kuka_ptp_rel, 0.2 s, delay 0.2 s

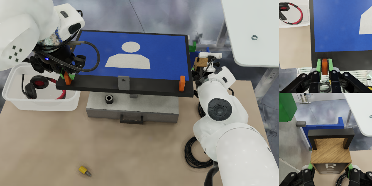R joints -103 -23 107 -129 -20 196 44, 706 -286 214, 87 -3 -50, -3 -100 0, 57. L joints -26 -8 -4 -83 5 86 -25, 468 162 463, 21 -1 -98, -4 -100 0, 13. Camera 24 -54 1009, 58 2 -82, 3 -100 0

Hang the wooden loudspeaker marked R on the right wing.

R: PTP_REL {A1 -1.47, A2 -0.06, A3 1.30, A4 0.75, A5 -0.23, A6 -0.18, A7 0.08}
R: GRIP(16.7)
L: GRIP(0.3)
